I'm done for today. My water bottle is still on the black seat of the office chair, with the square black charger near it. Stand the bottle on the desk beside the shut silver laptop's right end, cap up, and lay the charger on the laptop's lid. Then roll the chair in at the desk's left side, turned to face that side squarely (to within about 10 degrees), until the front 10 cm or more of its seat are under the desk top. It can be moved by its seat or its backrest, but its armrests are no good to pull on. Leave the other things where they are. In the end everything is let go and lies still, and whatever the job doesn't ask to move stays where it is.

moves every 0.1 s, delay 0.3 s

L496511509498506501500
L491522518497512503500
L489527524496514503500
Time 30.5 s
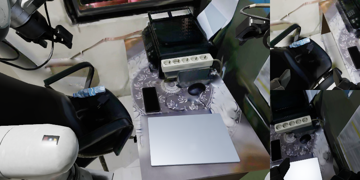C548 R573577354507587550598502482089e572533202 L423582377506588547599501485089e423533226

L488533530495516504500
L490534533495518504500
L492530533495518504500
L491530535495519504500
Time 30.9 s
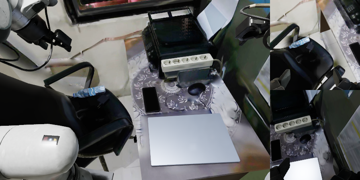C548 R573577354507587550598502482089e572533202 L420587380508589545597503476089e422528231

L489530536495519505500
L489529535496518505500
L487531536496518505500
L487532537496518505500
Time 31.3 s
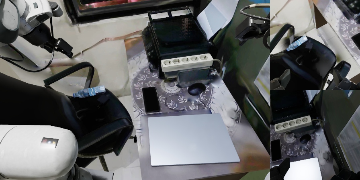C548 R573577354507587550598502482089e572533202 L417598387512591538591505460089e417518244

L486532536496518505500
L486534537496518505500
L486535538496518505500
L487536539497518505500
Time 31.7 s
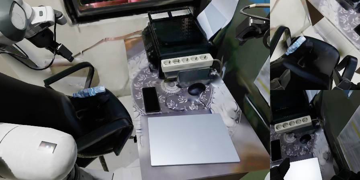C548 R573577354507587550598502482089e572533202 L413608395515594532583506444089e413511261

L491526531498513504500
L491526531498513504500
L490528531498514503500
L488532534499515503500
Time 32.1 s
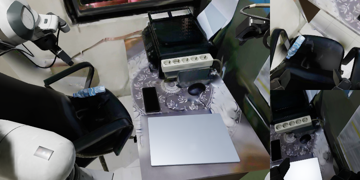C548 R573577354507587550598502482089e572533202 L409617402515595527573507432089e411507276

L489526529499512503500
L488529530499512504500
L488530531500512505500
L486534534500514505500
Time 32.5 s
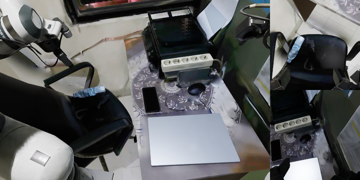C548 R573577354507587550598502482089e572533202 L406627410516596522562507422089e414506293

L488528528500511504500
L487530529500511504500
L487532530501511504500
L486536531501512504500
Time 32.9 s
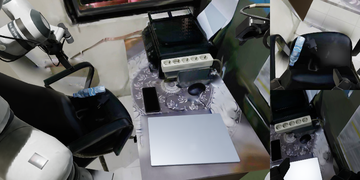C548 R573577354507587550598502482089e572533202 L403636416516597519552508415089e420507308

L489529525501509504500
L488532525501509503500
L488534527502509503500
L486538529503510502500
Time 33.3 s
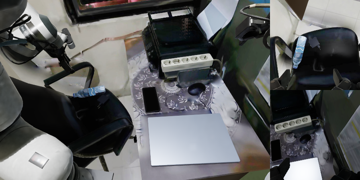C548 R573577354507587550598502482089e572533202 L399645422515597517543510410089e426512322

L488531524503507502500
L488534523504506502500
L489536524505506501500
L489540526506506501500
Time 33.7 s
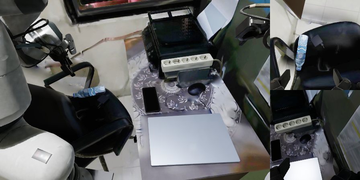C548 R573577354507587550598502482089e572533202 L396655428514598517535511407089e428518333

L490531521505505501500
L489533522506504501500
L489535523507505500500
L489539525507505500500
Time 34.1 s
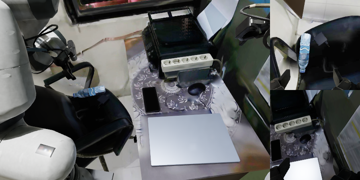C548 R573577354507587550598502482089e572533202 L392665432514597520530515406089e427525342

L490532520505504500500
L491534521505504500500
L493536524506504500500
L493541526506504501500
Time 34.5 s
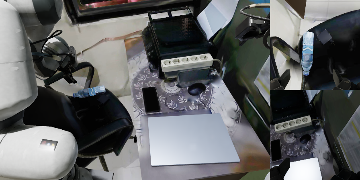C548 R573577354507587550598502482089e572533202 L389676437515596524526519405089e424532349

L494533521505503501500
L496536521504502501500
L498538522504502501500
L500542524505502500500
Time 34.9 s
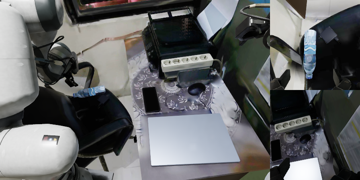C548 R573577354507587550598502482089e572533202 L387686441516595526522523405089e419540355

L499534520504501500500e483533514
L500537520503500500500
L502538521
L503540522
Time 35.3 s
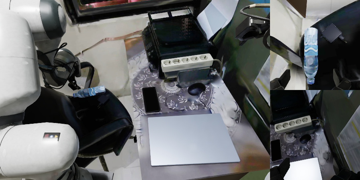C548 R573577354507587550598502482089e572533202 L387697445516595528520525405089e416549360

L503534519e489536511
L503532518e489534509
L502528517
L500524515
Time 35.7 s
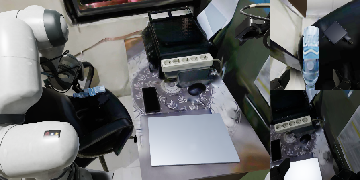C548 R573577354507587550598502482089e572533202 L388706448517594529521525405089e413558364

L500520514
L501517513
L501514511
L501512510e493515502
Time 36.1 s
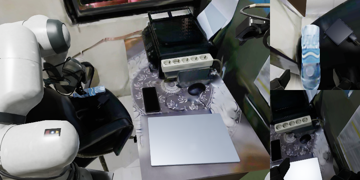C548 R573577354507587550598502482089e572533202 L389716451517594529519526405089e411567366

L501511509e493514501
L501511508
L500511508
L500508507
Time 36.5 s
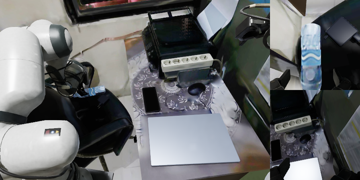C548 R573577354507587550598502482089e572533202 L390720453517594530519526405089e411571367

L500505506
L500503505
L500501505
L500501504
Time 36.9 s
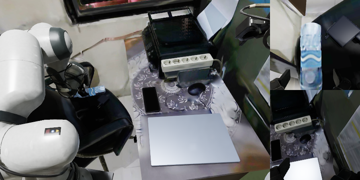C548 R573577354507587550598502482089e572533202 L390722454517594530519526405089e410574367

L500501504
L500501503
hold
hold
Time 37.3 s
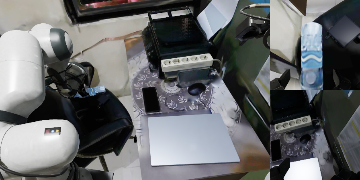C548 R573577354507587550598502482089e572533202 L390723455516594530519527406089e410575368

hold
hold
hold
hold
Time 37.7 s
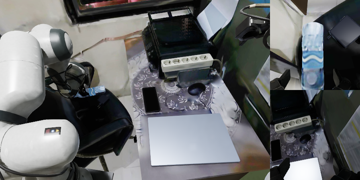C548 R573577354507587550598502482089e572533202 L390723455516594530520527406089e410576368

L503509503500500500492
L506519507500500501492
L505518507500500501494
L505522508
L505522509
L504521510
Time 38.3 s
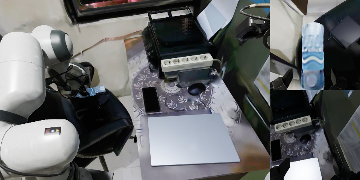C548 R573577354507587550598502482089e572533202 L391725456516594530521527406081e410578368

L503516508
L502514508
L501512507
L501511506
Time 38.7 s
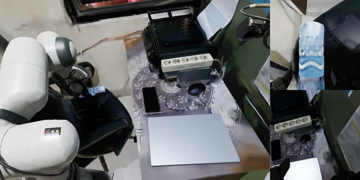C548 R573577354507587550598502482089e572533202 L392731458516594530521527406082e410584368

L501511505
L501511504
L501511504
L501510504
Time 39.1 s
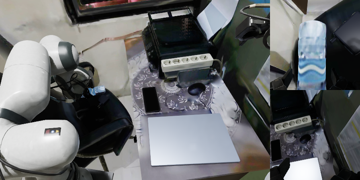C548 R573577354507587550598502482089e572533202 L393734459516594531521528406082e411588369

L501507503
L501505502
L500502501
hold
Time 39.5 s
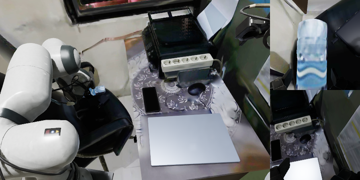C548 R573577354507587550598502482089e572533202 L393737460516594532521528406082e411592368

L500501500499501501460
L500501499499501501460
L501501499499501500460
L502501499499501500467
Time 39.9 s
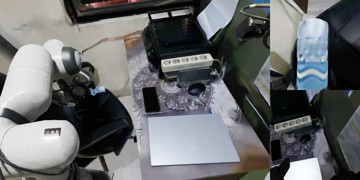C548 R573577354507587550598502482089e572533202 L393738461515594532521528406081e411593368

L502501499499501499476
L502501499499501499479
L502501499500501499479
L502501499500501499479
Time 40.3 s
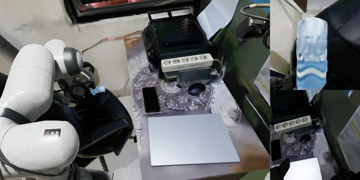C548 R573577354507587550598502482089e572533202 L393738461514594531520528406057e412593369

L502501499
L502501499
L502501499
L502501499
L502501499
L502501499
L502501499
L502501499
L502501499
L502501499
hold
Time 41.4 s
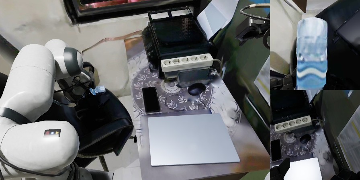C548 R573577354507587550598502482089e572533202 L393738461515594531520527406056e413593369

hold
L508478493498498499490
L513455487497497499490
L520433479494495499490
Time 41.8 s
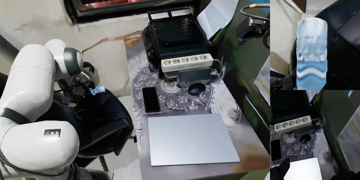C548 R573577354507587550598502482089e572533202 L393738461515594531520528406056e413592369

L524414473493493499490
L516423477494493500490
L515420470492489500490
L515420461489486499490
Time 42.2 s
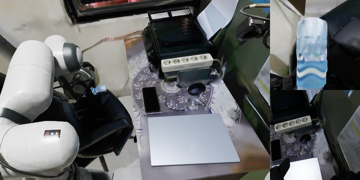C548 R573577354507587550598502482089e572533202 L397733459516594529520525405056e415586369

L509436466491487500490
L515433461489485500490
L520431457486482499490
L526429451483479498490e530427465
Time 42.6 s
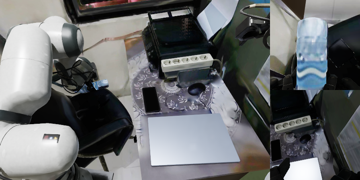C548 R573577354507587550598502482089e572533202 L405716454517596523527518405056e422568367

L518440462488483499490e520440470
L519440460488481499490
L520440456486479498490
L525437452484477498490
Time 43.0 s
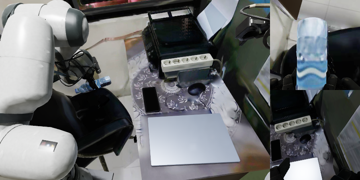C548 R573577354507587550598502482089e572533202 L413703444518598512540504408056e431554363

L530432451483476498490
L521444463489482499490
L522443462489481499490
L523443459487479499490
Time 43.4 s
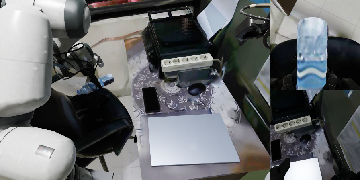C548 R573577354507587550598502482089e572533202 L421692434520598500555489417056e436543356

L527439454484477498490
L533436454483476498490
L536435453483476497490
L538438453483476498490
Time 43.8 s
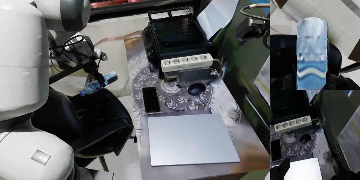C548 R573577354507587550598502482089e572533202 L431681423524596490567476430056e440533348

L538441453483475498490
L535447457485477499490
L532453461486479499490
L528458466488482499490
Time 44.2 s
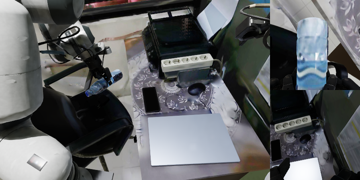C548 R573578354507587550598502482089e572533202 L444667411532592478578461452056e441525340

L528461468488482499490
L529462470488482499490
L531463472488482499490
L535464473488482499490
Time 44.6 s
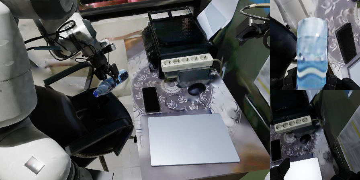C548 R573578354507587550598502482089e572533202 L455658401539587470583452472056e440519332

L537465473488482498490
L537467474488482498490
L539468473488482498490
L539469474487482498490
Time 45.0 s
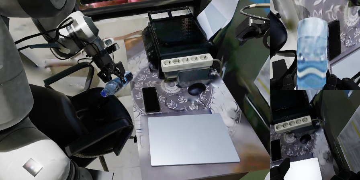C548 R573578354507587550598502482089e572533202 L465652393545582464585449490056e439516328

L539470474487482498490
L540471475487483499490
L541472475487483499490
L541473475487483499490
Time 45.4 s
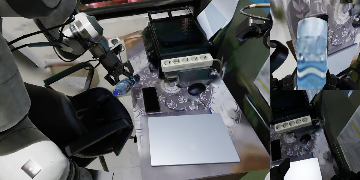C548 R573578354507587550598502482089e572533202 L477647386553575461584446509056e439514324

L542474476486483499490
L542475476486483499490
L542476477486483499490
L529479483490487499490
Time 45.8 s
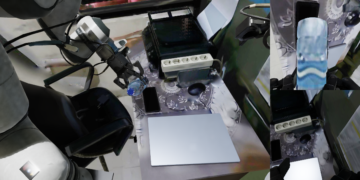C548 R573578354507587550598502482089e572533202 L490644379560569459580447527056e440513322

L529480484490487499490
L532480484489486500490
L538480482487485499490
L530482485490488500490
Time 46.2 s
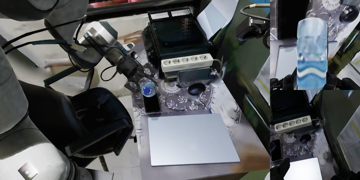C548 R573578354507587550598502482089e572533202 L502642373566562458575449543056e441513320

L531483484489488500490
L533485485489487501490
L538485484487486500490
L529488487490488501490
